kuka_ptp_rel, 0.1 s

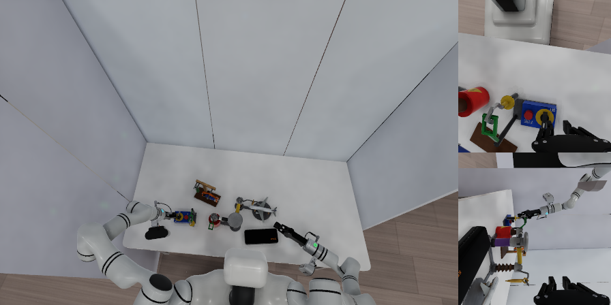R joints -8 96 -107 -49 -30 -86 -48, 262 -173 201, 53 85 2, 0 -2 100, 19. L joints -37 -58 154 85 86 38 -31, 322 318 80, 15 -16 -98, -10 98 -17, 24. Camera 27 21 1349, 46 1 -89, 1 -100 -1

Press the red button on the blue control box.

R: GRIP(17.8)
L: PTP_REL {A1 -0.27, A2 -1.46, A3 -1.30, A4 -2.75, A5 -3.62, A6 2.35, A7 1.11}
L: GRIP(24.1)
